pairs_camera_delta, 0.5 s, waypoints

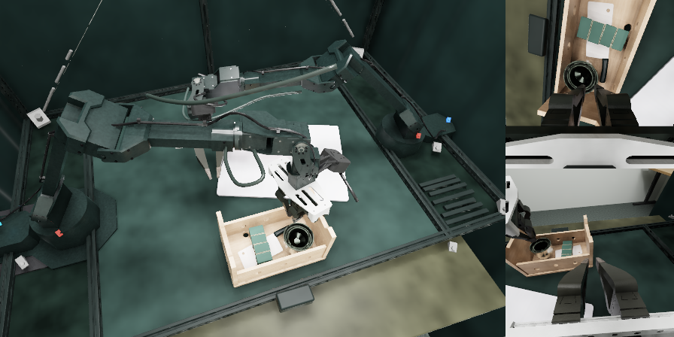R -85 7 678, 19 94 -29, -98 16 -12, 13. L 86 95 655, 6 69 72, -51 -60 62, 14. Camera 705, 1 -59 -81

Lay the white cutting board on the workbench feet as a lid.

R: position x=+0 y=+0 z=+0 rotation rx=+0.0 ry=+0.1 rz=+0.1 grip=-1 | L: position x=+3 y=-8 z=-7 rotation rx=-0.1 ry=+0.7 rz=-1.2 grip=-1
